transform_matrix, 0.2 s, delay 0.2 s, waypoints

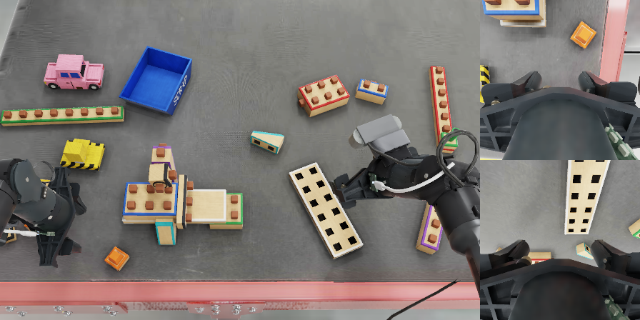R 329 -256 132, 46 18 -87, -37 93 0, 83. L 268 249 74, 5 -14 -99, -100 2 -6, 49. Camera -6 -4 840, 46 -5 -88, -4 -100 3
right matrix: -0.810 -0.368 0.456 0.329 -0.320 0.930 0.182 -0.256 -0.491 0.002 -0.871 0.132; gripper: 0.083
left matrix: -0.024 -0.998 0.055 0.268 -0.991 0.016 -0.136 0.249 0.135 -0.058 -0.989 0.074; gripper: 0.049

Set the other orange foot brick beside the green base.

right matrix: -0.806 -0.375 0.457 0.329 -0.325 0.927 0.187 -0.257 -0.494 0.003 -0.869 0.132; gripper: 0.085
left matrix: -0.107 -0.993 0.047 0.279 -0.974 0.114 0.195 0.308 -0.199 -0.025 -0.980 0.067; gripper: 0.048
